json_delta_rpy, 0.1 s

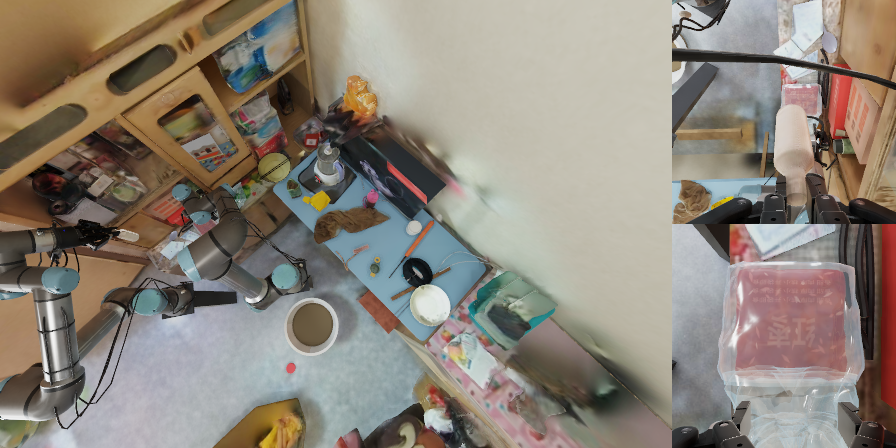R 433 74 59, 0 0 -100, 85 53 0, 71. L 262 272 472, 27 -47 -84, 87 50 0, 18. Camera -124 -517 1425, 26 -5 -96, -19 -98 0

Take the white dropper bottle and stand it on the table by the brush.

{"right": {"position": {"x": -3.0, "y": -7.9, "z": 23.2}, "rotation": {"roll": -0.5, "pitch": -0.9, "yaw": 4.4}, "grip": 0.80}, "left": {"grip": 0.00}}
